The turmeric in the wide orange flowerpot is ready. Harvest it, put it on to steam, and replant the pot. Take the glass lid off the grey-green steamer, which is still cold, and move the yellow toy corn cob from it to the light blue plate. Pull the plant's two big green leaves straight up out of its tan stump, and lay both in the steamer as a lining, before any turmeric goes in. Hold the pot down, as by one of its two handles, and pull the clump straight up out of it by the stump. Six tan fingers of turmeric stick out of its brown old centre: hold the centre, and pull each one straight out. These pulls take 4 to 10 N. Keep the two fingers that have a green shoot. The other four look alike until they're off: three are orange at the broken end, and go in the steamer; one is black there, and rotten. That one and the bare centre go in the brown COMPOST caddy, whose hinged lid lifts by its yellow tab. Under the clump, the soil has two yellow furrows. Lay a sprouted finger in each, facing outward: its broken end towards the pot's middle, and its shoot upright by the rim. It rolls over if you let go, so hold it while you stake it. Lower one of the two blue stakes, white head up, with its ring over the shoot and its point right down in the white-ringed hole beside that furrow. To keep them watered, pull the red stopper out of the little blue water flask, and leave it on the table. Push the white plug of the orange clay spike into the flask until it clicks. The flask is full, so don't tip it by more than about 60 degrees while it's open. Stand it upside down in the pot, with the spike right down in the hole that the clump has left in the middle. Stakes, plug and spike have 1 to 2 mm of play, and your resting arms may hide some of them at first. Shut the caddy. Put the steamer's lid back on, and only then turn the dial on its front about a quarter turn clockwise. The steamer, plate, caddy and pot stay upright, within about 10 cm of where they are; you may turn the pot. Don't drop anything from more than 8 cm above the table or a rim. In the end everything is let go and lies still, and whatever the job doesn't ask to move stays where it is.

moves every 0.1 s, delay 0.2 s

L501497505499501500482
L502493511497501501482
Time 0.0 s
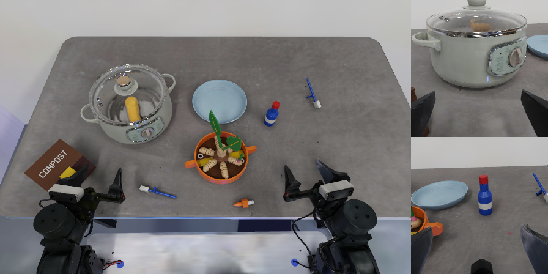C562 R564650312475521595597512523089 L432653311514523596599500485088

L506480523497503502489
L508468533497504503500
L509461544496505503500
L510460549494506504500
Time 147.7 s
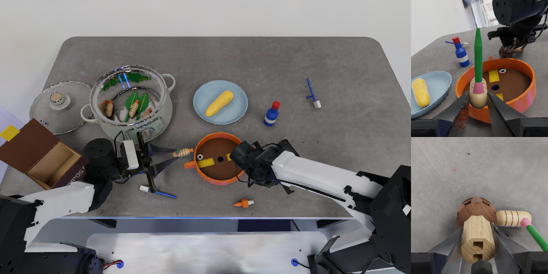C562 R557672321548574546551519416026 L482650319593516533529526408019

hold
hold
hold
hold
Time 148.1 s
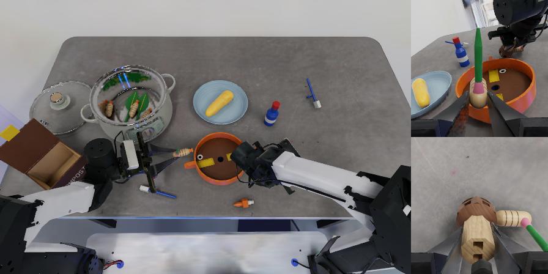C562 R558672321549573547551519416026 L482650319593516533529526408019

R500500500500500500519
R500500500500500500519
R500500500500500500516
hold
hold
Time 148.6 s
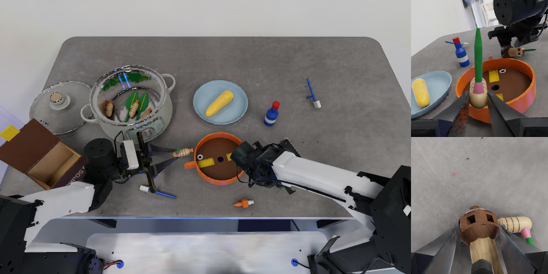C562 R558672321550573547552519416042 L482650319593516533529526408019

hold
hold
R497497497
R495493496
R490485493
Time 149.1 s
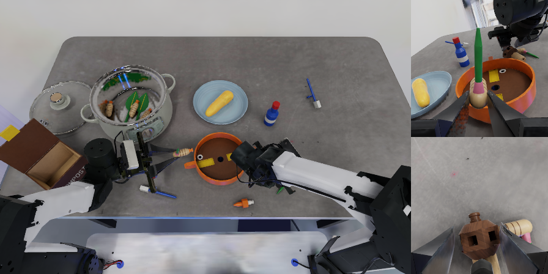C562 R558672321550573547552519416044 L482650319593516533529526408019

R486479491499500502500
R483478489497501506500
R482479489495501509500
R480485491493501513500
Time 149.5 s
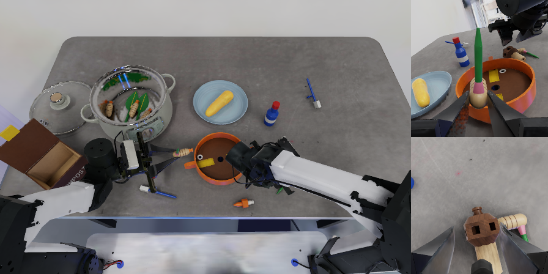C562 R554666319548574547552518417044 L482650319593516533529526408019

R479490494492500516500
R478494495490500518500
R478494497490499519500
R477494497489499519500
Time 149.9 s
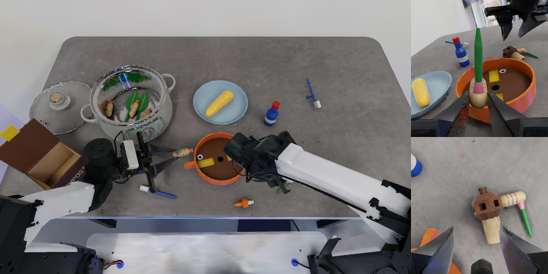C562 R548660316538583541549520415044 L482650319593516533529526408019

R476494498490499519500
R476494498490499519500
R475494498490498519500
R472493500490498520500
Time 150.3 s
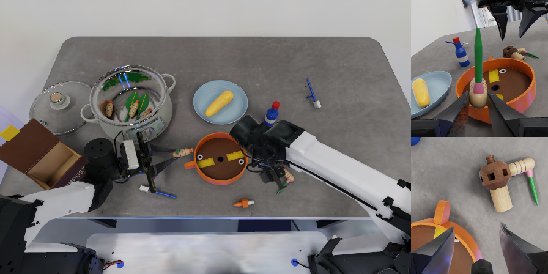C562 R539658316514595528543520412044 L482650319593516533529526408019

R470492501490499520500
R467491504490499520500
R464490505490499520500
R462489506490499520500
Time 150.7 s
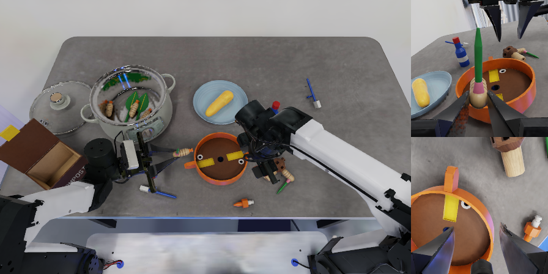C562 R530655316490598515540518410044 L482650319593516533529526408019

R462488506490499520500
R462488507490499520500
R462488507491499520500
R461488508491500520500
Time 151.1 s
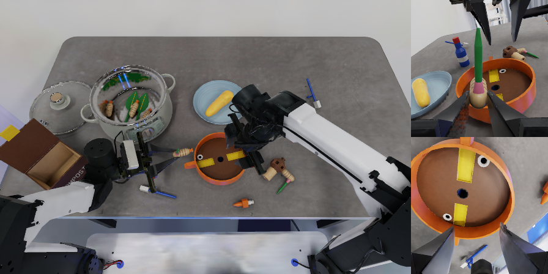C562 R517652318467594502537515408044 L482650319593516533529526408019

R461487509490500520500
R462489508491500520500
R463490507491500519500
R475493505494501512500
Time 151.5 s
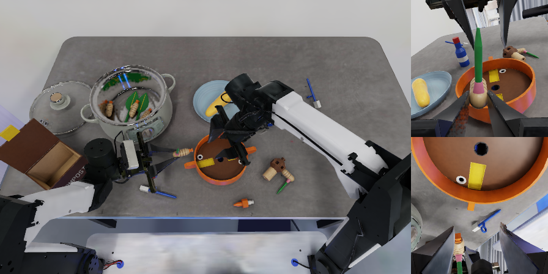C562 R505649320449586492535512407044 L482650319593516533529526408019

R478498502496501509500
R477502500497500507500
R477504500497500507500
R482506499498500505500
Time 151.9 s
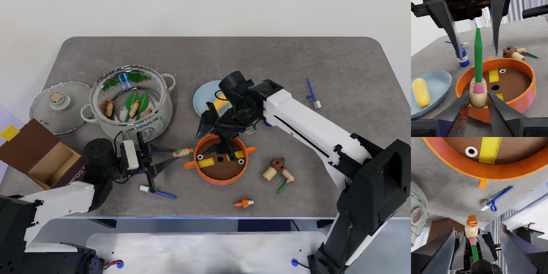C562 R495647322435575485532509406044 L482650319593516533529526408019

R486505499499500503500
R487505498
R489505498
R490505499
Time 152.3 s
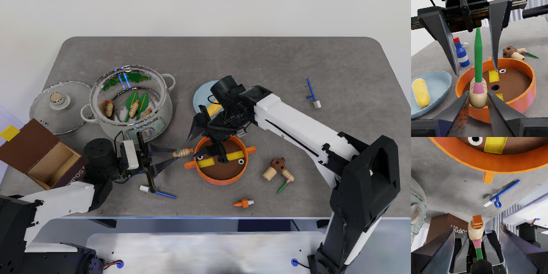C562 R490650321433572484532509406044 L482650319593516533529526408019

R491506499
R491506499
R492505499
R494502500
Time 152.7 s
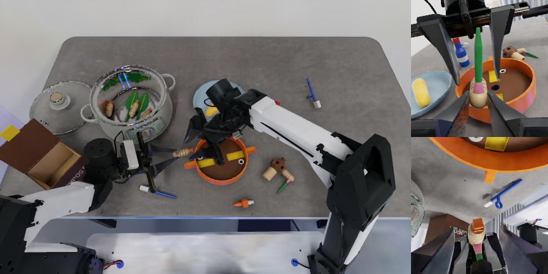C562 R487652321433572484532509406044 L482650319593516533529526408019

R496501500
R496500500
R496500500
R496500500
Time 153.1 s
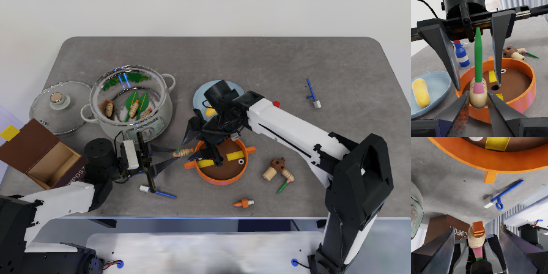C562 R486653321433572484532509406044 L482650319593516533529526408019

R497500500
hold
hold
hold
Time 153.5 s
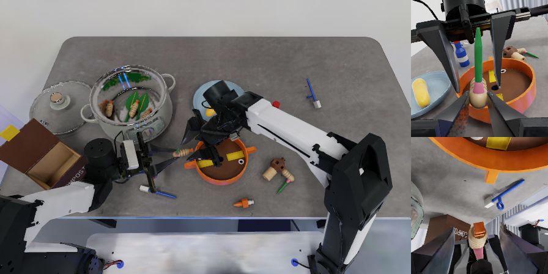C562 R486653321432572484532509406044 L482650319593516533529526408019

hold
R500499500500500501460
R500499500500500501460
R500500500500500501471
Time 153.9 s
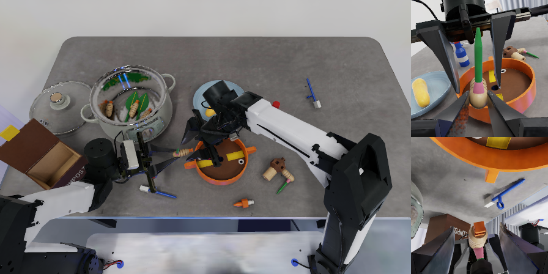C562 R485653321432571484532509406037 L482650319593516533529526408019

R501500501500500500482
R501499501500500500482
R501500501500500500482
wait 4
L500500499500500500516
L500500499500500500516
L500500500500500500513
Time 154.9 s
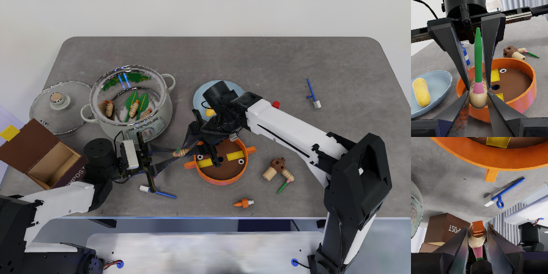C562 R485653320432571483532508406019 L482650319593516534529526408019

R499500498
R499500498
R499500498
hold
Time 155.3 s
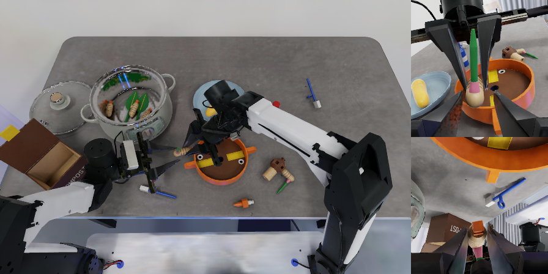C562 R486653321431571484531508405018 L482650318593515533528526408032

R502503499499500499490 L496500500
R506505500498501498490 L493500499
R513511501496502495490 L487500495499500501500
R520516502494503492490 L484500491499502502500
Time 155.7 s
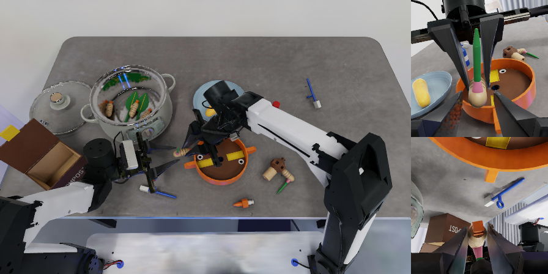C562 R486653321432571483532508405018 L481650319593515534529526408032

R526522502491503490490 L484502487497504505500
R529523502490503490490 L486505485496506508500
R528522502490503490490 L488510484494508511500
R525518502491502491490 L490515484493510513500
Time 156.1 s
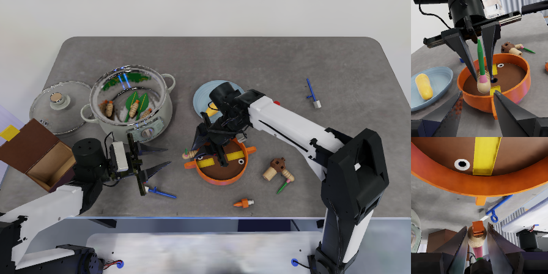C562 R492658321437575480529499404018 L476649317593518533528527408032

R518513500494501494490 L486519484492511515500
R513509499495501496490 L481520484492511515500
R507505499497500498490 L475521484493511515500
R504503499 L472521486493511515500
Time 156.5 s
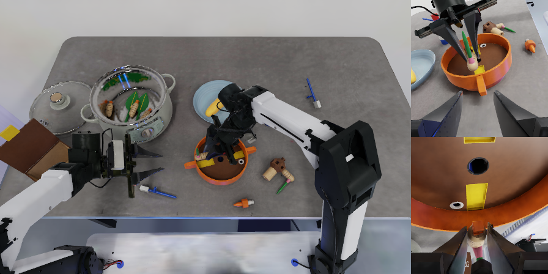C562 R501665323444579474525486404018 L470654313591537520512523403032

R502501500 L471520486493512515500
L471520486493512515500
L483512488496508509500
L485510490496507508500
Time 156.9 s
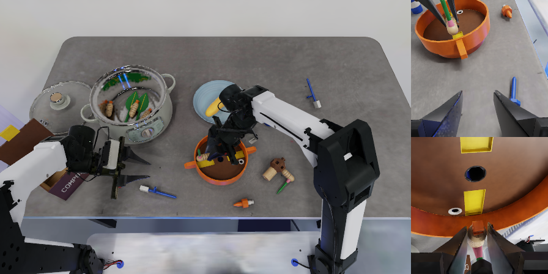C562 R501666322445579472525484405018 L461661310584553507498516401032

L483509492495506508500
L482510491494506509500
L489506492496504505500
L492504493496504504500
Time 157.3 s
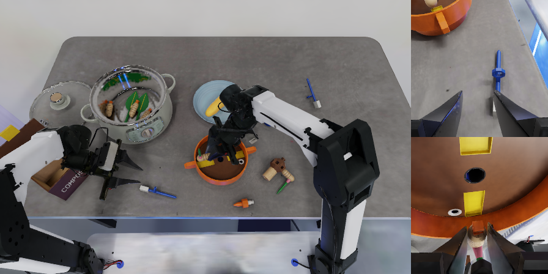C562 R502666322446579472525483405018 L454666308577564497487511401032

L492504494496503504500
L491504494496503504500
L492503494496503504500
L493503494496503503500
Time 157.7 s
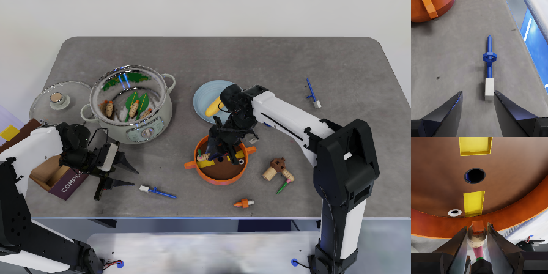C562 R502666322446579472525483405018 L450669307571570491481506402032

L496501494497502501500
L496501494497501501500
L495502494496501502500
L495502494496502502500
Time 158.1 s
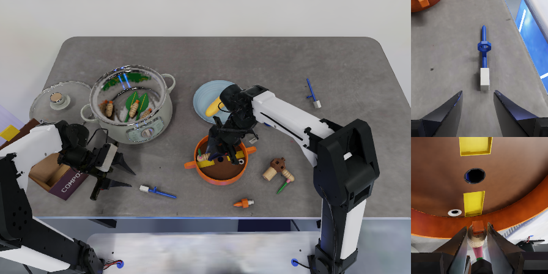C562 R502666322446579472525483405018 L447670306567573488477504403032

L498500494497501501500
L500498495
L501498495
L501498495
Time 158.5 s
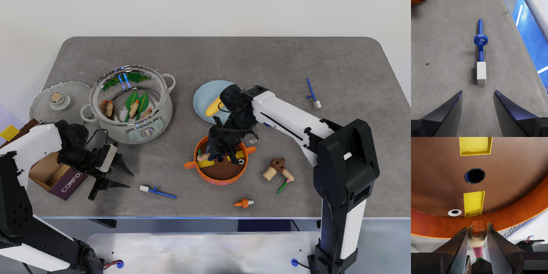C562 R502666322446579472525483405018 L446672306565574486476502403032

L501498495
L501498496
L500499498
hold
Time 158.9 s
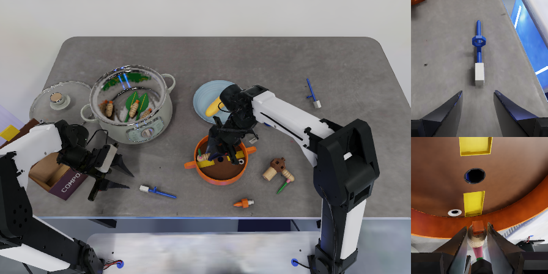C562 R502666322446579472525483405018 L446671305565574485476501403033

hold
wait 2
R500502500 L503502499
R500504500 L505505499
R500509499 L510510499
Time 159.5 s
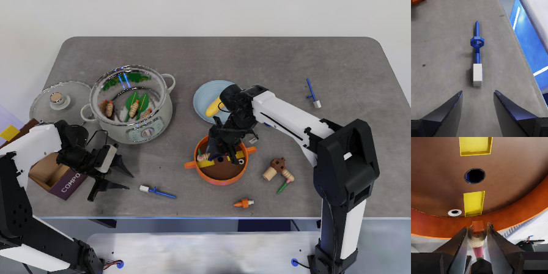C562 R502666322446579472525483405018 L446671304565574484476500403033

R500512499500499499490 L513513499
R500510500 L511510500
R500508500 L509508502
R500507500 L509508502500500499500
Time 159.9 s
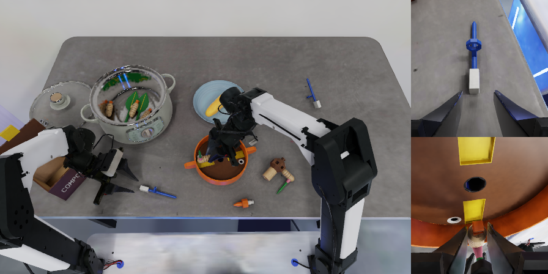C562 R502669322446579471525482405018 L449675303565574483476499403033

R500507499500499500490 L509508501
R500507499 L507506501
R500506500 L507505501
R499506500 L507506500
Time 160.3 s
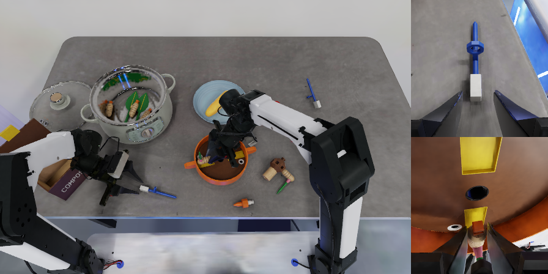C562 R502671322447579471526482405018 L451677303565574483475499403033

R500506500 L507506500
R500505499 L505504501
R500503500 L504502502
L503500502
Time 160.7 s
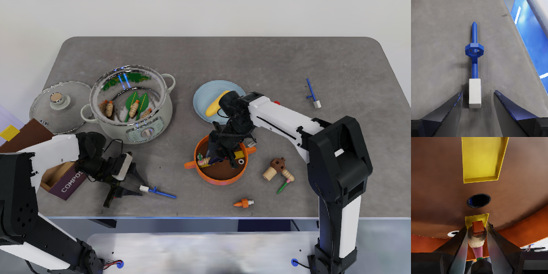C562 R502673322447579470526482405018 L453680302565574483475499403033

L502500502
L502500502
L502500502
L501500501
L501500501
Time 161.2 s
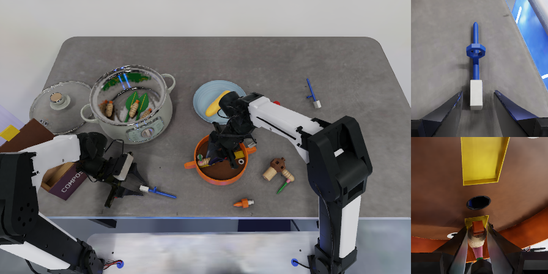C562 R502673322447579470526482405018 L454680302565574483476499403033

hold
hold
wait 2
L500500500500500499467
L500500500500500499467
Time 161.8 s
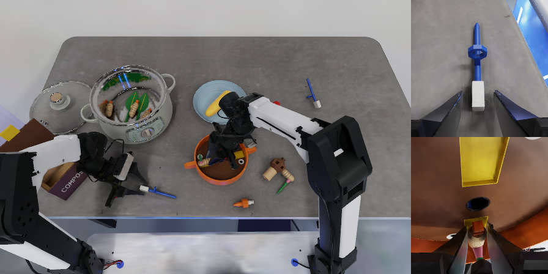C562 R502673322447579470526482405018 L454680302566574483476500403033

L500500500500500500481
L499500500500500500489
L499500500500500500489
L499500500500500500489
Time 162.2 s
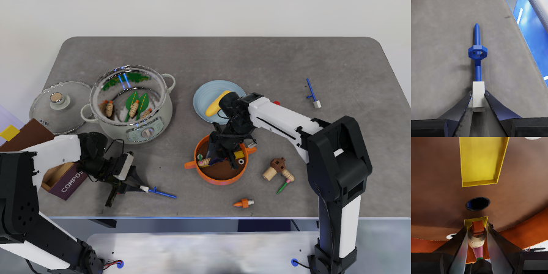C562 R502673322447579470526482405018 L454680302566573483476500403012

L500495500
L500491500
L501483499501500501490
L502477499501501502490
L505474501503503505490
L507475502505505507490
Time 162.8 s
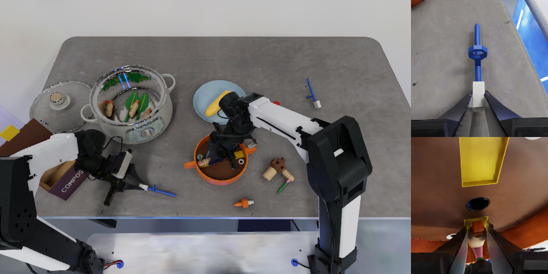C562 R502673322447579470526482405018 L455676303566574485476502403012

L510479504508507510490
L512483506510508513490
L514485508512509514490
L513486510512509514490
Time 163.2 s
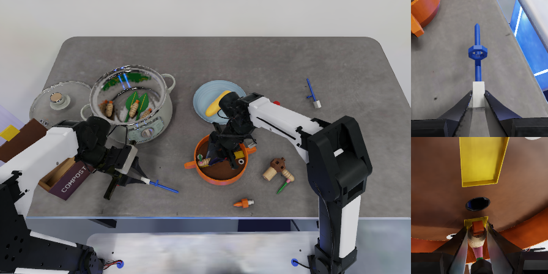C562 R502673322447579470526482405018 L459666305558580487467508406012

L513486511513508514490
L513485511514508515490
L513484511514509515490
L513485512514509514490
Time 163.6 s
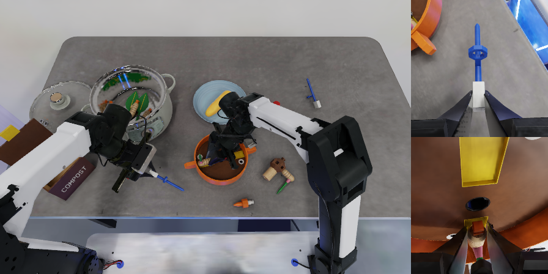C562 R502673322447579470526482405018 L465660308542591494452516414012

L512486512513508514490
L513485512513508514490
L513485512514508514490
L513484512514509514490
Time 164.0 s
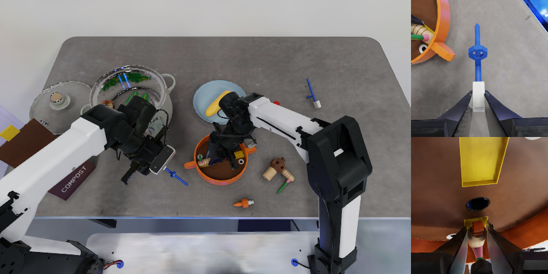C562 R502673322447579470526482405018 L471654312526597506438521424012

L513484513515509515490
L513484513515509515490
L513484513515509514490
L513483513515510514490
